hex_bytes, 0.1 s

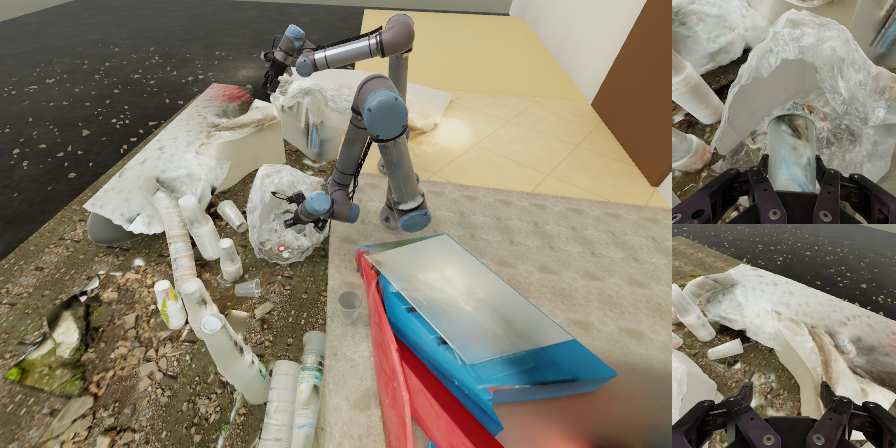R -339 677 1598, -54 83 -11, -32 -8 95, 87. L -168 974 1016, -37 79 49, 83 4 56, 61. Camera 1171, 0 69 72, 100 0 0

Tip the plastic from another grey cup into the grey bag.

8008008008008008000018048017FD803812806C61
